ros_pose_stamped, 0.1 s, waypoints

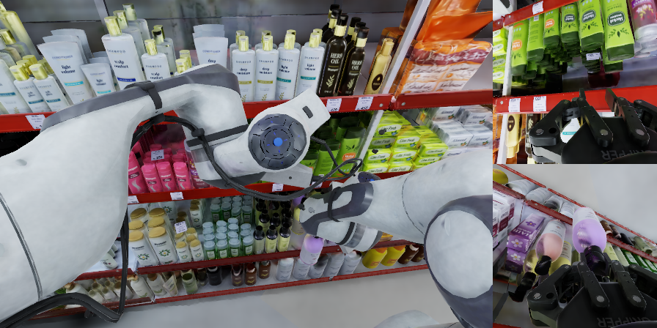R 404 -344 232, 26 10 -96, -43 90 -2, 30. L 468 -197 628, 82 -26 -51, 33 94 4, 38. Camera -47 -44 982, 74 -9 -67, -12 -99 0
right_pose: {position: {x: 0.4037, y: -0.3445, z: 0.2319}, orientation: {x: -0.218, y: 0.966, z: 0.022, w: 0.137}}
right_gripper: {position: 0.0302}
left_pose: {position: {x: 0.4684, y: -0.1973, z: 0.6277}, orientation: {x: 0.156, y: 0.854, z: -0.065, w: 0.493}}
left_gripper: {position: 0.0380}

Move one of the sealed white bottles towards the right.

right_pose: {position: {x: 0.4279, y: -0.3314, z: 0.2336}, orientation: {x: -0.211, y: 0.969, z: 0.027, w: 0.127}}
right_gripper: {position: 0.0000}
left_pose: {position: {x: 0.4702, y: -0.1734, z: 0.6780}, orientation: {x: 0.159, y: 0.852, z: -0.065, w: 0.494}}
left_gripper: {position: 0.0383}
